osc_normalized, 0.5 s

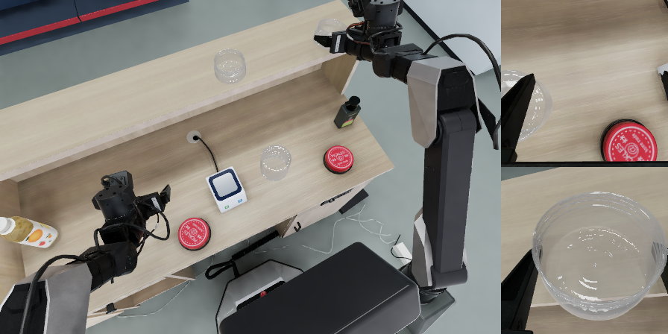R 608 -477 315, 90 -1 -43, -9 -98 -18, 86. L 482 158 176, 69 -25 -68, -24 -96 10, 105. Camera 152 27 846, 36 -20 -91, -48 -88 0

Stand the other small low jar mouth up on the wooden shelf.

[0.079, -0.342, -0.051, -0.246, -0.098, -0.112, 0.14, -0.023, 0.383, -0.172, 0.173, 0.318, 0.070, -0.99]
